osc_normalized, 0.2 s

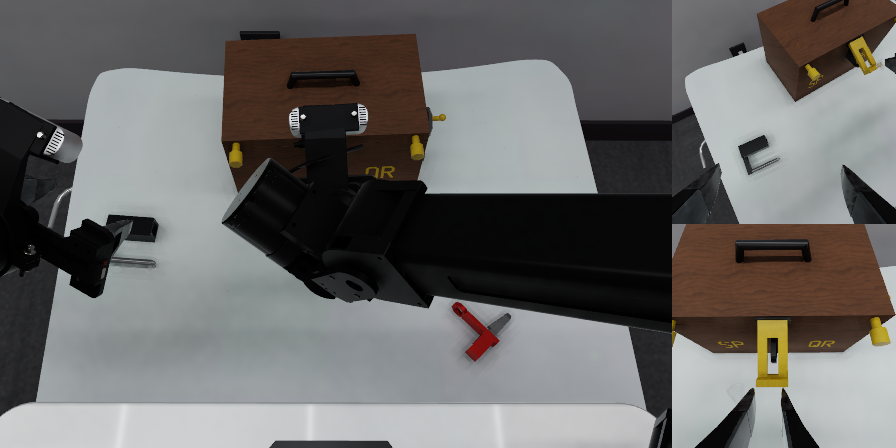R 300 -6 151, 73 0 -69, 0 -100 0, 18. L 253 221 221, 60 -37 -71, -52 -86 0, 87. Camera 5 2 691, 43 -2 -90, -5 -100 0

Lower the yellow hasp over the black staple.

[0.031, 0.004, -0.029, 0.000, 0.000, 0.000, 0.60, 0.000, 0.000, 0.000, 0.000, 0.000, 0.000, -1.00]
